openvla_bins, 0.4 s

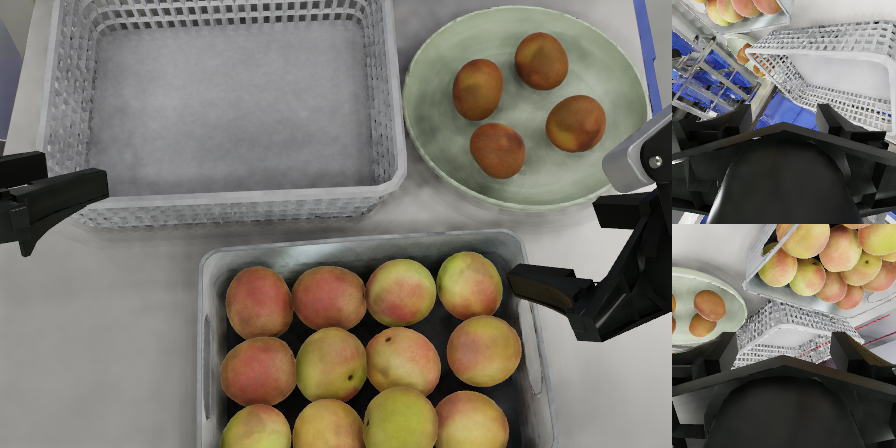R 157 15 623, -56 -4 83, -73 51 -46, 78. L -188 -31 631, 70 -24 67, -71 -20 68, 65. Camera 726, -2 -47 -88

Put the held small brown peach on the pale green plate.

128 128 128 128 128 128 239 128 128 128 128 128 128 198
